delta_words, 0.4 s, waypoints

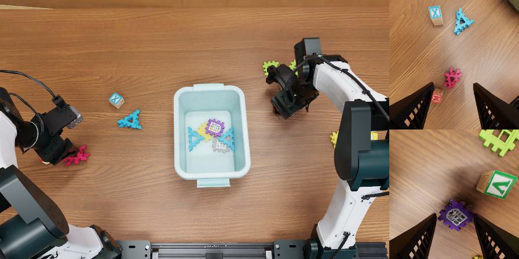R 250 864 386, -10 99 9, 81 3 58, 63. L -329 786 256, 26 94 20, 69 -4 -72, 68. Camera 896, -1 94 34, 100 1 0

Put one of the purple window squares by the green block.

R right 3 down 11 near 1 tipnear 1 cw 1 tipright 1 close 7 L right 0 tipaway 0 close 1
